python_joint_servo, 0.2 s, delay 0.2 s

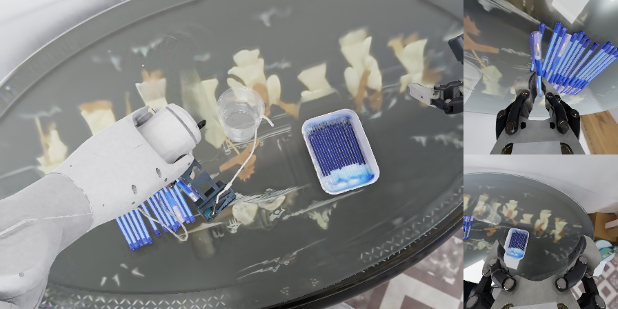R joints -93 -78 117 -118 -59 -32 71, 458 -343 273, 79 22 -57, 28 -96 2, 126. L joints 23 -81 27 -56 105 -50 9, 436 108 40, 2 1 -100, -53 85 0, 7. Camera 171 56 1029, 28 -6 -96, -22 -98 0
right.servo_j([-1.628, -1.355, 2.040, -2.067, -1.034, -0.554, 1.247])
right.gripper.move(0.126)
left.servo_j([0.400, -1.410, 0.463, -0.979, 1.831, -0.872, 0.159])
left.gripper.move(0.007)

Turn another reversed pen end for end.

left.servo_j([0.615, -1.366, 0.035, -0.970, 0.902, -0.751, -0.884])
left.gripper.move(0.000)
